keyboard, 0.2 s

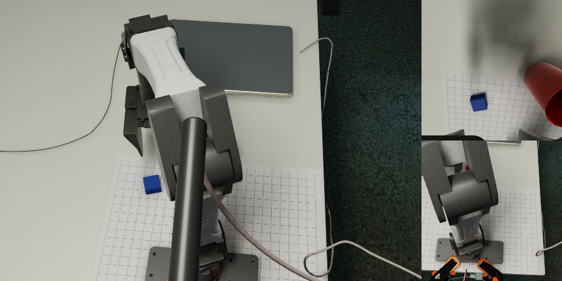R -89 819 514, 1 100 -1, 100 -1 2, 74. Camera 926, 0 84 55, 100 0 0

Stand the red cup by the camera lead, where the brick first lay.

> d23 w7 e2 x1
